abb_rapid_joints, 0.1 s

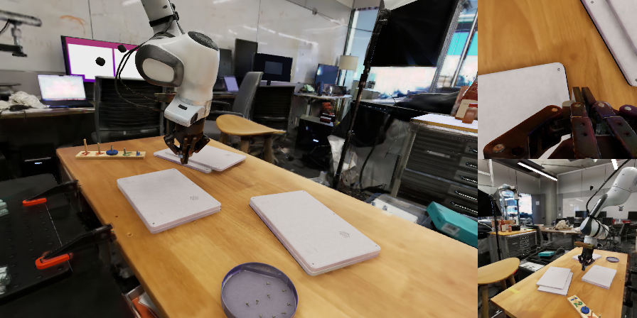R joints 7 19 -4 -138 55 154 58, 491 59 65, 8 35 -93, 97 -25 -1, 2. Camera 107 -541 333, 67 66 -34, 72 -69 8
MoveAbsJ [7.1,18.7,-3.5,-138.0,54.8,153.7,58.2], vmax, fine, tool0;
g_MoveTo 2.1;

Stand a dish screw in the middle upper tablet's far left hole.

MoveAbsJ [-2.8,21.6,-0.9,-135.9,70.9,141.5,36.9], vmax, fine, tool0;
g_MoveTo 0.1;
